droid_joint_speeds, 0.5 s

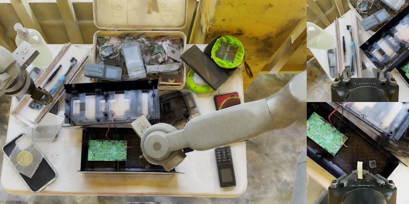R joints 11 74 -84 110 144 -22 66, 292 31 27, 8 5 -100, 56 -83 0, 13. L joints 114 58 -28 -98 -109 21 21, 466 334 136, 13 -11 -99, -65 -76 0, 59. Camera 89 40 1244, 29 -1 -96, -4 -100 0

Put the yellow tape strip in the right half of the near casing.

[-0.02, 0.01, -0.02, -0.02, -0.03, 0.00, -0.02, 1.00, 0.00, 0.04, 0.03, 0.00, -0.03, -0.04, 0.01, 0.41]
